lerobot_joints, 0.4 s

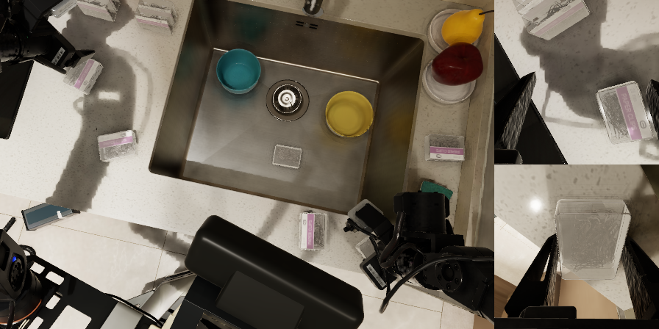R joints 27 99 -62 26 -12 -40, 298 -209 232, 1 0 -100, 90 -44 0, 48. L joints 30 90 -53 -10 -24 37, 396 471 299, 58 4 -81, -30 -92 -26, 88. Camera 241 33 903, 14 7 -99, 45 -89 0
{"right_j1.pos": 26.7, "right_j2.pos": 98.9, "right_j3.pos": -62.5, "right_j4.pos": 25.9, "right_j5.pos": -12.5, "right_j6.pos": -40.0, "right_grip.pos": 51, "left_j1.pos": 30.1, "left_j2.pos": 90.2, "left_j3.pos": -53.1, "left_j4.pos": -9.6, "left_j5.pos": -24.4, "left_j6.pos": 37.4, "left_grip.pos": 93}

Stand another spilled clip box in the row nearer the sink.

{"right_j1.pos": 26.6, "right_j2.pos": 98.9, "right_j3.pos": -62.5, "right_j4.pos": 25.9, "right_j5.pos": -12.4, "right_j6.pos": -40.1, "right_grip.pos": 38, "left_j1.pos": 27.6, "left_j2.pos": 90.2, "left_j3.pos": -61.9, "left_j4.pos": 7.4, "left_j5.pos": -20.0, "left_j6.pos": 54.6, "left_grip.pos": 94}
